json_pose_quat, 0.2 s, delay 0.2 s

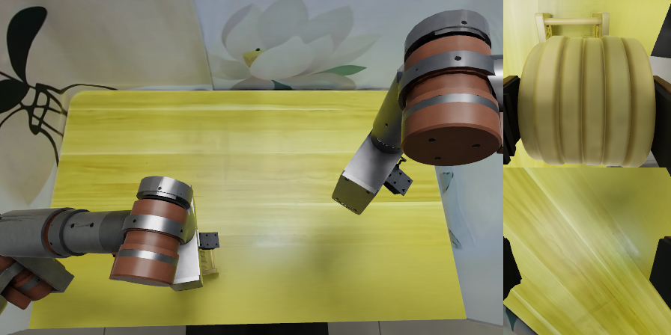R 403 -141 298, -11 -12 -99, -79 62 1, 72. L 306 148 169, -16 6 -99, -98 -15 15, 57. Camera 273 50 771, 31 -3 -95, -1 -100 3
{"right": {"position": [0.403, -0.141, 0.298], "rotation": [0.075, 0.436, -0.896, 0.032], "gripper": 0.072}, "left": {"position": [0.306, 0.148, 0.169], "rotation": [0.027, 0.756, -0.650, -0.080], "gripper": 0.057}}

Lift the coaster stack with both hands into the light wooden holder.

{"right": {"position": [0.405, -0.140, 0.297], "rotation": [0.072, 0.436, -0.897, 0.032]}, "left": {"position": [0.308, 0.150, 0.162], "rotation": [0.029, 0.756, -0.650, -0.079], "gripper": 0.053}}
